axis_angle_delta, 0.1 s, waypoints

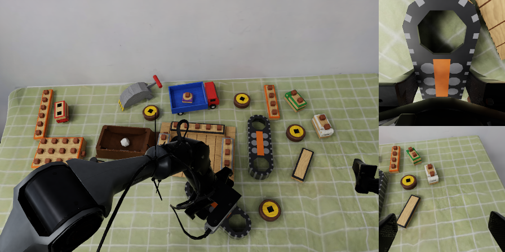R 234 -352 204, 77 -9 -64, -11 -99 0, 100. L 213 -34 24, -20 -27 -94, 74 -67 3, 63. Camera 13 -3 711, 54 5 -84, 1 -100 -5

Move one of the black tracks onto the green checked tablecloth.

right position: 0.0 0.0 0.0; rotation: -0.70 -0.57 0.43 0.7
left position: -0.4 0.1 -0.3; rotation: 0.39 0.92 -0.02 1.4; gripper: 5.0
